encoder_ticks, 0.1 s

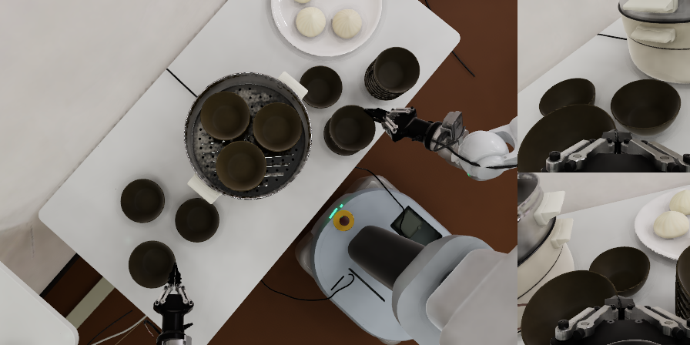R joints -44 22 -39 123 79 13 44, 428 -194 136, 80 15 -58, 3 -97 -22, 3. L joints 42 -17 18 -73 -43 -16 37, 517 423 122, 62 -54 -57, -75 -63 -22, 3. Camera 482 159 1201, 4 -5 -100, -73 -68 0
1548,2302,1608,3452,2947,2197,2553,3,2524,1854,2253,1220,1557,1860,2464,3

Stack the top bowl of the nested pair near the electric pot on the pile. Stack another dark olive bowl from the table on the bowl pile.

1554,2240,1627,3482,2985,2198,2533,0,2560,1892,2259,1132,1551,1869,2405,0
